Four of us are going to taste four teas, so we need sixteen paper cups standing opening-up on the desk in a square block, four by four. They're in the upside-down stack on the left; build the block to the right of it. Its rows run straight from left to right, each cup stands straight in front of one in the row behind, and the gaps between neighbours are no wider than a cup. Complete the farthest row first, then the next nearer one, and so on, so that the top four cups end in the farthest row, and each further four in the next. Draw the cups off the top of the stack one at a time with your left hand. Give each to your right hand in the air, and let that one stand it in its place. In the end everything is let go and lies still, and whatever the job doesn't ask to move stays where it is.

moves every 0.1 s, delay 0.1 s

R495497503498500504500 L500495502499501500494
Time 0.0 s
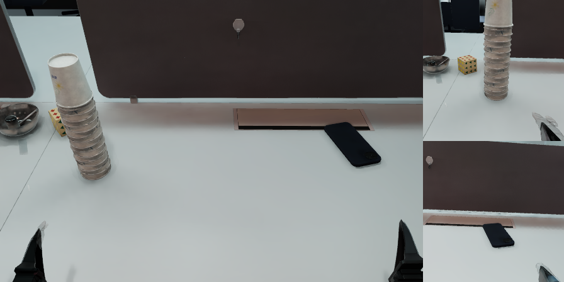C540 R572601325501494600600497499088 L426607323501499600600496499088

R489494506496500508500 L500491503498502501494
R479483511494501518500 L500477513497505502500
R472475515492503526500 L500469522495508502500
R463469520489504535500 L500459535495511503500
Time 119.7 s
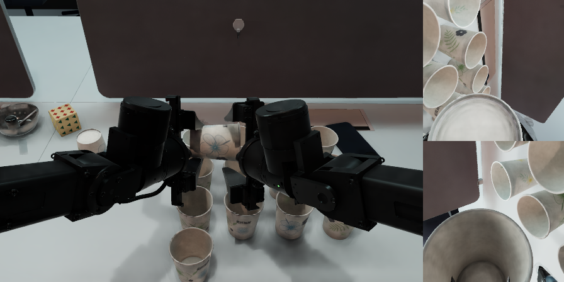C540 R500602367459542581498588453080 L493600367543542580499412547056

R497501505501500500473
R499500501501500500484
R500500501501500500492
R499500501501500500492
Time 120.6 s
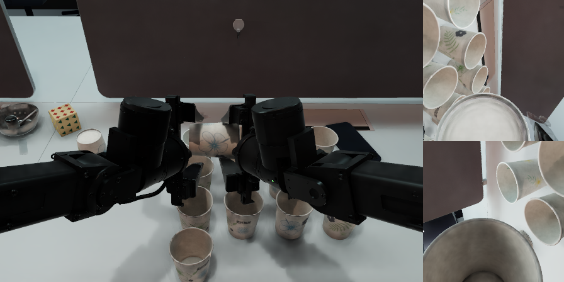C540 R500602368459541581498589454067 L493600366543542580499412547081

R504502487502497493490 L478495493
R506500477505494488490 L470496493500500502500
R509498466512488477490 L461498499504504510500
R511500459516484467490 L457500504508508516500
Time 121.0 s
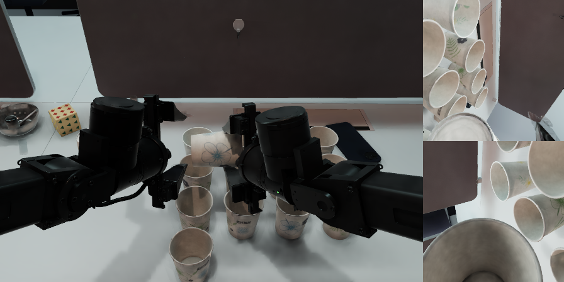C540 R502602358458541581520591464067 L480598365542541581504410544081

R512504455521479457490 L454507511513514526500
R513508453524476451490 L453512516516517533500
R513520456526475446490 L451517519520521539500
R512527460527474445490 L449521521523523543500
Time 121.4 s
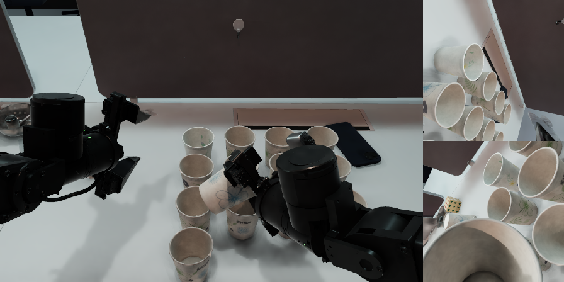C540 R507607340458542580575566505067 L460603371541542581546414522081

R509532472526475449490 L447523522525525546500
R506533481524476453490 L448523523526526547500
R503534492520481463490 L451522523526526546500
R500534498516485470490 L454519524525525544500
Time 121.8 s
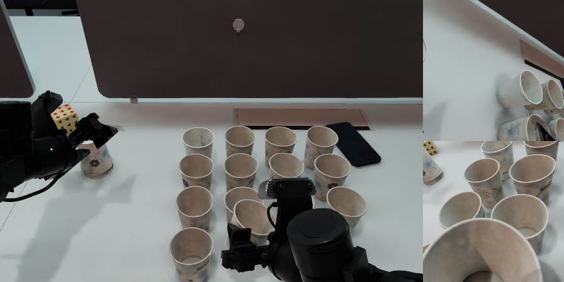C540 R510620334457543580590518538067 L441613378542543580583445487081

R499530501510492483490 L461515521523522539500
R499526502506496493490 L467514519520520535500
R500518502503499499490 L478510514515515525500
R499512502 L485507510511511518500
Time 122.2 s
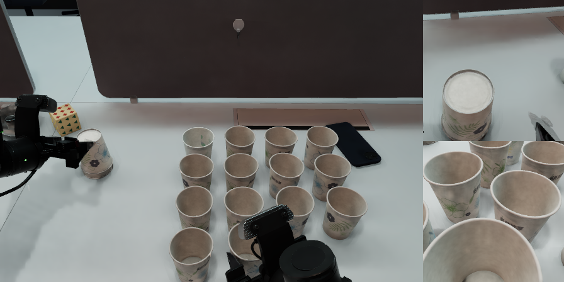C540 R510632334458543580589500546067 L426620385542543580590491457081

R499504501 L494503505506507509500
L499500502503504504500
hold
hold
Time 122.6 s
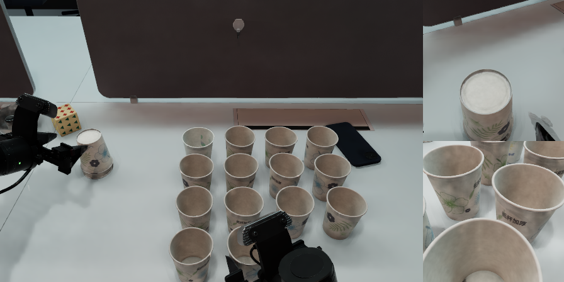C540 R510632334458542580589500546067 L425620386543543580589498454081

hold
R500503500 L504504507
R500506500 L507510512
R499508500 L511516520
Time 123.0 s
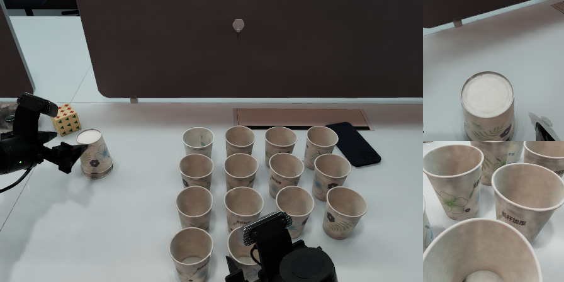C540 R510633334457541580588501547067 L426623389544542579588499452081

R499508500 L515519526
R500507499499500500520 L512516524500499500493
R501506498498500499520 L509513520500498500493
R502504497498500499514 L504505511501498500470
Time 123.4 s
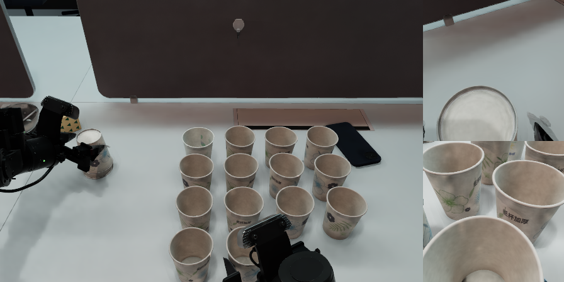C540 R509634334457541581588501547085 L432628396544543579587499451075

R502502496 L500502505501498500474
R504496493 L498495502500499499485
R506492489 L499492501500499499494
R507487487 L499478500499499499494
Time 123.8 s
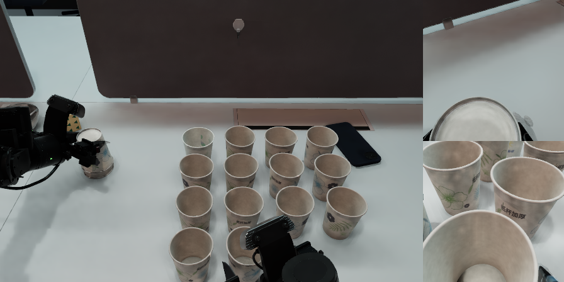C540 R511632332457541581588501547086 L432628398544542580588499452055

R508485487 L499464499499500500494
R507481492 L499452499500500500504
R505478496 L500452497
R501474504497502501500 L500461496498499498500
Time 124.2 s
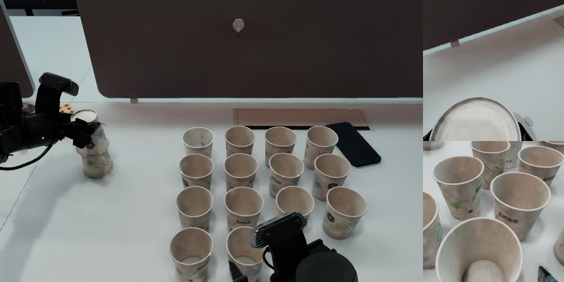C540 R513623329457541581588501547086 L432612398544541580588500452055

R500473509496503504500 L501467496497499498500
R499472512492506511500 L508483493494496492500
R498471513490509517500 L516493489492493487500
R497471515487512523500 L526500485488489479500
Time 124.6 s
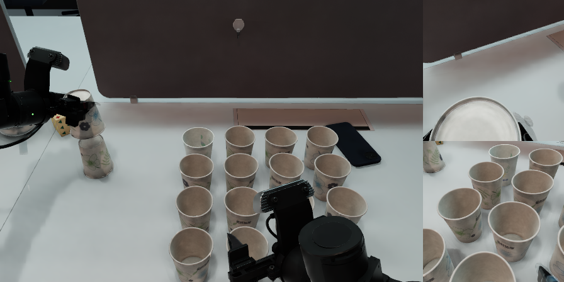C540 R511610334457540581590520538086 L436604395544542579590487458055

R497472516484513527500 L534499482485486474500
R496475518482515532500 L541497478483483469500
R495478518481517534500 L546497476481481465500
R495482518480518537500 L550498474479479462500
